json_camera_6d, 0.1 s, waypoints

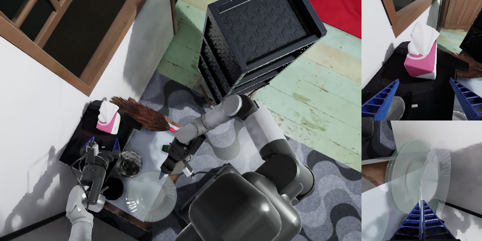R -93 266 1225, -39 79 47, -32 36 -88, 4. L -336 82 1174, 6 -78 63, 100 7 -2, 103. Camera 1362, 0 -15 -99
{"right": {"position": [-0.093, 0.266, 1.225], "rotation": [0.862, 0.496, -0.108, -0.319, 0.363, -0.875], "gripper": 0.004}, "left": {"position": [-0.336, 0.082, 1.174], "rotation": [0.029, -0.625, -0.780, 0.998, 0.065, -0.015], "gripper": 0.103}}

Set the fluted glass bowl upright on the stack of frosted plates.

{"right": {"position": [-0.098, 0.281, 1.241], "rotation": [0.865, 0.487, -0.121, -0.321, 0.352, -0.879], "gripper": 0.000}, "left": {"position": [-0.335, 0.082, 1.173], "rotation": [0.026, -0.624, -0.781, 0.998, 0.065, -0.018], "gripper": 0.103}}
